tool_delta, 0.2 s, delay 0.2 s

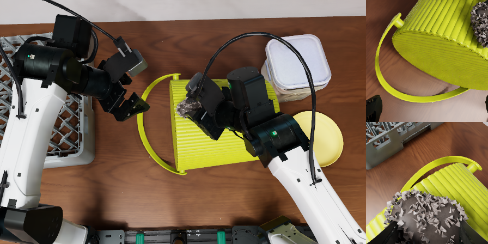R 25 618 242, -64 66 40, 55 3 83, 44. L -110 596 268, 60 79 13, 51 -25 -82, 91. Camera 885, 0 95 32, 100 0 0

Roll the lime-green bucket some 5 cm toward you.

R480520497496496507493 L500500500
